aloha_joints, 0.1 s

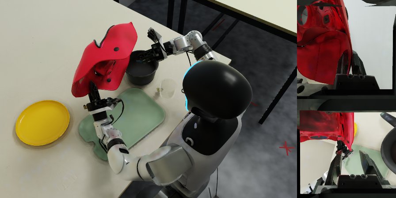R joints -49 -46 -1 32 98 77 6, 375 -100 195, 48 84 -26, 33 -45 -83, 40. L joints -38 19 -41 41 71 25 50, 420 85 170, 75 -33 57, 66 30 -69, 7. Camera -139 338 893, 42 -40 -81, -69 -73 0
[-0.663, 0.323, -0.714, 0.718, 1.233, 0.442, 0.866, 0.09, -0.854, -0.806, -0.010, 0.551, 1.706, 1.350, 0.100, 0.48]

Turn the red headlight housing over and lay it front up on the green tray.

[-0.663, 0.323, -0.714, 0.718, 1.233, 0.442, 0.866, 0.00, -0.995, -0.718, 0.122, 0.704, 1.495, 1.268, 0.295, 0.49]
